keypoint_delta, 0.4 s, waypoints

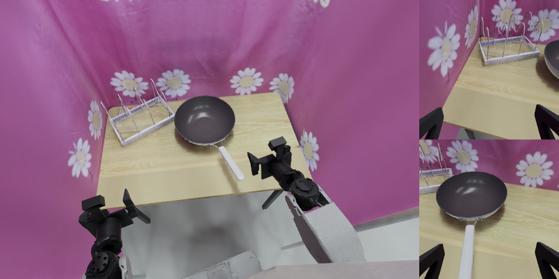R 175 622 341, -33 40 85, 93 -1 36, 89. L -295 615 176, -32 37 87, 94 -1 35, 89. Base. Head -20 58. Camera 946, 0 85 53, 100 0 0

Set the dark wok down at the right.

R500500500504500502496500498 L500500500500500500500500500 B518492519
